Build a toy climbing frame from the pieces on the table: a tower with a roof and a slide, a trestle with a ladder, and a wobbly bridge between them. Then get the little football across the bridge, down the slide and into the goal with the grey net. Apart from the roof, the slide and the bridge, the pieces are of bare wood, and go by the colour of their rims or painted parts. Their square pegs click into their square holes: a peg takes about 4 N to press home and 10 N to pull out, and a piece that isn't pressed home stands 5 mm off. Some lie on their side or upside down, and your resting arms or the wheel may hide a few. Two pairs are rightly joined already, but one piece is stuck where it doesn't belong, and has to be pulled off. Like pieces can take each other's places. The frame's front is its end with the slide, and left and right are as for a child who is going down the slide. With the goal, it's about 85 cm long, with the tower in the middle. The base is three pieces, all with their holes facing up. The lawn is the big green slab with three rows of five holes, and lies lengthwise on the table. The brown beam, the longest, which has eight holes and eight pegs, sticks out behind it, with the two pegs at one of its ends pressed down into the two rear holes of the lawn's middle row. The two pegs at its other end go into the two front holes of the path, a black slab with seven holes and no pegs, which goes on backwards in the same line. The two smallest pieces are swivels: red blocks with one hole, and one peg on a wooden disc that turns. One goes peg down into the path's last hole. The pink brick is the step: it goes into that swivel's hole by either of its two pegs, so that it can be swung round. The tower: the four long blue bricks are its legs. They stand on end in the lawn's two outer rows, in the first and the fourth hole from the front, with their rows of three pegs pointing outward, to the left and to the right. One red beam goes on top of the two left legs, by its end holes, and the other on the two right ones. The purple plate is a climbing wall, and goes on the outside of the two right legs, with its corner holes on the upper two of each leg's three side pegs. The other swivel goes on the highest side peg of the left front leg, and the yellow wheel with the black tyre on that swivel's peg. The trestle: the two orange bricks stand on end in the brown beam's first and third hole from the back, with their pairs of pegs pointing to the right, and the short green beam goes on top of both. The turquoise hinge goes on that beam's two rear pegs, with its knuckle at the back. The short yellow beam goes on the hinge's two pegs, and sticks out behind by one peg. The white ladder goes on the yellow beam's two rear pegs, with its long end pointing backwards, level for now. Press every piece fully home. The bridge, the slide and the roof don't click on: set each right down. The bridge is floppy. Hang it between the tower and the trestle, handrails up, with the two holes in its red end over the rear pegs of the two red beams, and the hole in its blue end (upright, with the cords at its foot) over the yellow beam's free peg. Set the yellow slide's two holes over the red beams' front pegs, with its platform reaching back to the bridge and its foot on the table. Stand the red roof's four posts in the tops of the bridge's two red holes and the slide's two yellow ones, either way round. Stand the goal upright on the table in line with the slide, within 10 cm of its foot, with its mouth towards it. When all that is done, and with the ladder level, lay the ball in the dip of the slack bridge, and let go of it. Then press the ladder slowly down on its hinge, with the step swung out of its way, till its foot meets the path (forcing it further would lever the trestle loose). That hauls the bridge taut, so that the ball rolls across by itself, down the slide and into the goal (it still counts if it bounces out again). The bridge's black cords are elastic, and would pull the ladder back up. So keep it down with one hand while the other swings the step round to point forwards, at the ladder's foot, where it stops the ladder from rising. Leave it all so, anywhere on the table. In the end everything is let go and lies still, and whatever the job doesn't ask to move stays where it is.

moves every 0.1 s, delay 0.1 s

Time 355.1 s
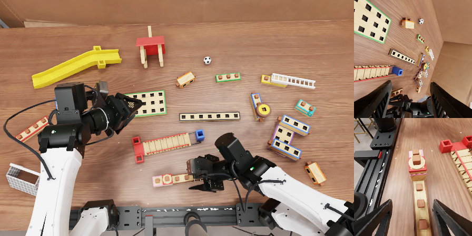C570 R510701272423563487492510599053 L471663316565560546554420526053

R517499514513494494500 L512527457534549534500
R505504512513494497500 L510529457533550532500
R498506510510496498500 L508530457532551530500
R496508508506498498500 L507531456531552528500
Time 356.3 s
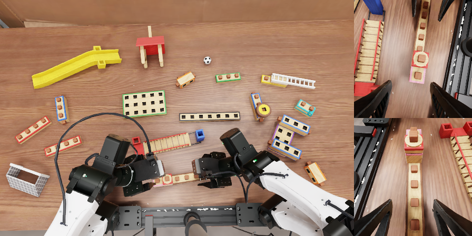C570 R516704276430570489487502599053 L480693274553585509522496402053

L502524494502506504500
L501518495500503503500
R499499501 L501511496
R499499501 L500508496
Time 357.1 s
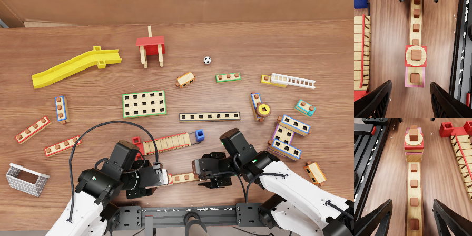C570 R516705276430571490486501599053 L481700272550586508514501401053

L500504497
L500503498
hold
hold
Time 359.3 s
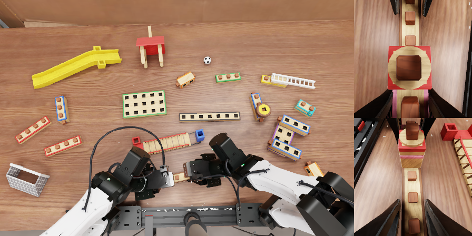C570 R509712277427568492484495599031 L485712272549587508515500401032

R508510494496502497490
R508510494496502497490
R507510494496502496490
R507510494496502496490
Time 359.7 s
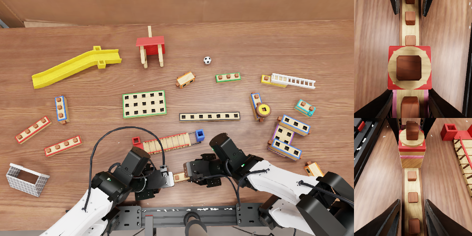C570 R509712277427568492484495599031 L485712272549587508515500401032

R508509494496502496490
R508509494496502496490
R507509495496502496490
R507509495496502496490
R507509495496502496524 L500500500500501500523
R507509495496502496524 L500500500500501500523
R507509495496502496519 L500499500501501499519
R503502499 L501498502
R500500500
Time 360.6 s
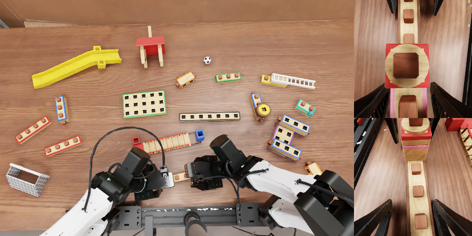C570 R511714275429570491486499599053 L484712271549587507515500401054

hold
R495492504503499504500 L501498502501499499500
R491485507506498506500 L502497503502498498500
R493479509507498507500 L501491504503498498500
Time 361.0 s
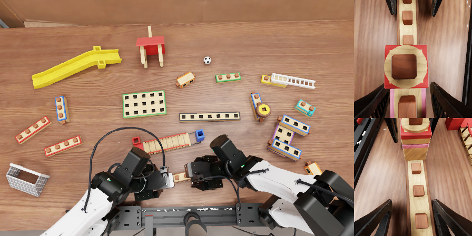C570 R511714275429570491486499599053 L485712271550586508514501401054

R496474509507498507500 L499486505503497497500
R503469507505498505500 L495480503501497499500
R506465507504498505500 L493472503500498500500
R502464509505497506500 L495470507500498500500
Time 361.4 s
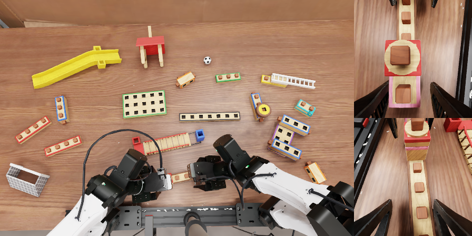C570 R514711275430571491487500599053 L483709269549587508515500401054

R499467510505496506500 L498471509502499499500
R495474509506496506500 L500479509503500498500
R492479509506496507500 L502485509504500498500
R492482508506497507500 L503488509504500498500
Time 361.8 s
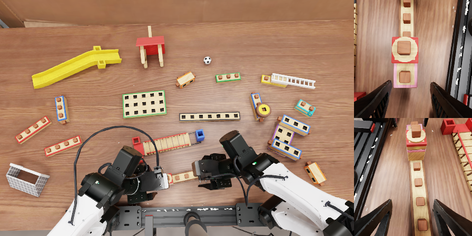C570 R516706275430571491487500599053 L480704269548587506515498401054

R492483508505497506500 L503489508503499498500
R492484508505498506500 L503489508503499498500
R492484508505498506500 L503489508503499498500
R493487506504498505500 L502492507
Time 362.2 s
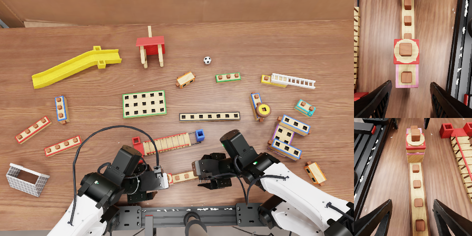C570 R516704276429570491486498599053 L481703270549587507515500401054

R495491504502499503500 L501496504
R497495502 L501498502
R499498501
hold
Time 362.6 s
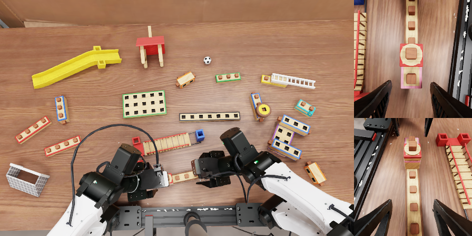C570 R514702277427568492485495599053 L481701271550586509516501401054

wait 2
R503493509503504499500 L504494502500498495500
R506486517505507498500 L509489504501497490500
R515473537509517496500 L516482505503496483500
R524465553513526494500 L520479504504496478500
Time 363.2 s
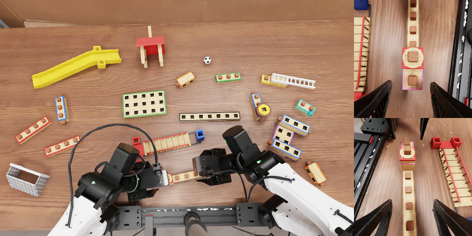C570 R515698280426567497489492599053 L483699272554583511517502401054

R532462568516535494500 L519491498501497482500
R538463575516540494500 L515508491496499488500
R545471577515545494500 L509519489493500495500
R549473579515548496500 L506520489494500498500
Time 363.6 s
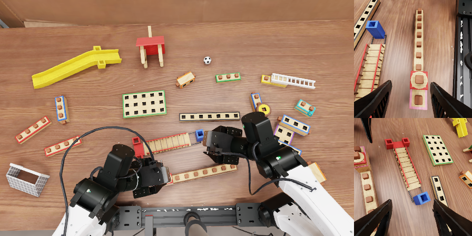C570 R524682305434564540526470592053 L489694275569570518521505402054

R554481575515550498500 L503517491495500500500
R557486572515550500500 L500516491495500501500
R551500554509542500500 L499513493496500501500
R544514537503534499500 L499513494496500501500
